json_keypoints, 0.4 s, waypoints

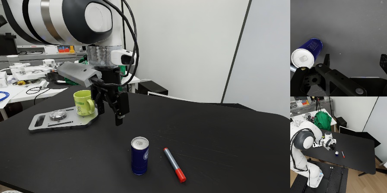R 394 -89 147, -4 -1 -100, 50 86 -3, 88. Camera 43 -263 408, 89 17 -43, 20 -98 3
{"arm": {"points": [399.1, -88.3, 266.4, 366.5, -135.8, 148.1, 421.0, -42.7, 144.9]}}

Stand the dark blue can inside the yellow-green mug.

{"arm": {"points": [362.1, -193.6, 277.0, 334.2, -240.6, 157.2, 388.6, -147.1, 156.7]}}
